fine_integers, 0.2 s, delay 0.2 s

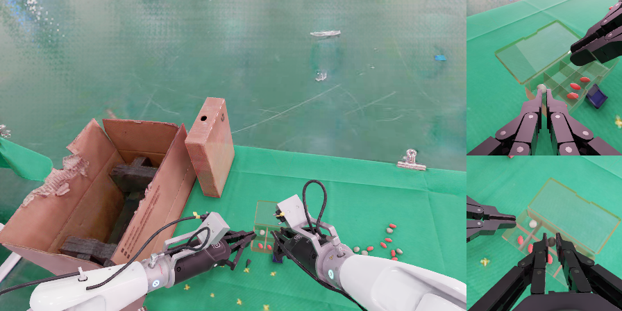R 546 66 55, 52 44 -73, 64 -77 -1, 12. L 532 140 40, 64 -57 -52, -67 -75 0, 4. Camera 227 28 725, 62 24 -75, 22 -97 -12
54560,6608,5509,-25460,-9146,-9920,1203,53248,13982,4044,23035,-8789,13024,435

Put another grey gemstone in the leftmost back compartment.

55339,11081,4505,-24286,-9947,-10726,0,52875,14170,3459,23148,-8867,12868,327
